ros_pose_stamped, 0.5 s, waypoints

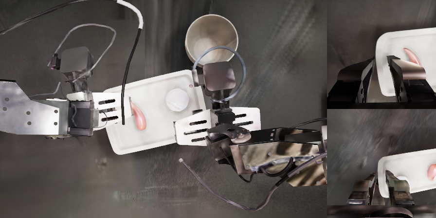R -5 -84 80, 25 13 -96, -16 98 9, 17. L 1 116 67, 2 -12 -99, 16 -98 12, 19. Camera -2 0 719, 2 0 -100, 0 -100 0
right_pose: {position: {x: -0.0046, y: -0.0840, z: 0.0804}, orientation: {x: -0.075, y: 0.987, z: 0.057, w: 0.129}}
right_gripper: {position: 0.0167}
left_pose: {position: {x: 0.0009, y: 0.1163, z: 0.0675}, orientation: {x: 0.995, y: 0.079, z: 0.007, w: 0.059}}
left_gripper: {position: 0.0186}

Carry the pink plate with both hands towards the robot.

right_pose: {position: {x: -0.0269, y: -0.1080, z: 0.0379}, orientation: {x: -0.084, y: 0.987, z: 0.062, w: 0.126}}
right_gripper: {position: 0.0000}
left_pose: {position: {x: -0.0208, y: 0.0972, z: 0.0318}, orientation: {x: 0.996, y: 0.071, z: 0.006, w: 0.059}}
left_gripper: {position: 0.0000}
